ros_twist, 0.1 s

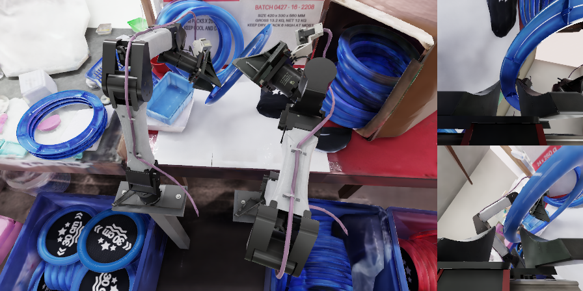R 228 -73 360, 65 74 14, 53 -33 -78, 58. L 350 15 167, 1 -86 -52, -16 -51 85, 38. Camera -260 -72 762, 53 8 -84, 10 -100 -3

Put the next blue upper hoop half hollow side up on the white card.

right_twist: {linear: {x: 0.000, y: 0.000, z: 0.000}, angular: {x: 0.00, y: 0.00, z: 0.00}}
right_gripper: {position: 0.059}
left_twist: {linear: {x: 0.002, y: 0.003, z: -0.005}, angular: {x: 0.00, y: 0.00, z: 0.00}}
left_gripper: {position: 0.000}
